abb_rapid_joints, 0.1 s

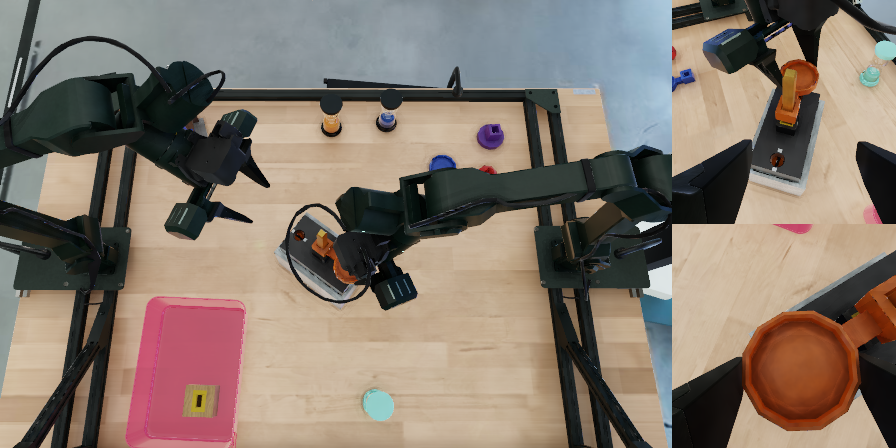R joints 5 98 83 -44 -9 -19, -48 -33 168, -18 48 -86, 92 38 2, 56. L joints 17 77 85 -58 27 28, 15 113 300, -27 -66 -70, -93 37 0, 55. Camera -226 -8 932, 31 0 -95, 0 -100 -1
T_ROB_R: MoveAbsJ [4.9,98.3,82.9,-44.3,-8.6,-19.1], vmax, fine, tool0;
T_ROB_R: g_MoveTo 55.8;
T_ROB_L: MoveAbsJ [16.9,77.2,85.0,-58.0,26.6,27.8], vmax, fine, tool0;
T_ROB_L: g_MoveTo 54.8;

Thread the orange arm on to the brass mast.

T_ROB_R: MoveAbsJ [4.8,98.4,82.2,-43.6,-8.7,-19.3], vmax, fine, tool0;
T_ROB_R: g_MoveTo 15.2;
T_ROB_L: g_MoveTo 55.4;
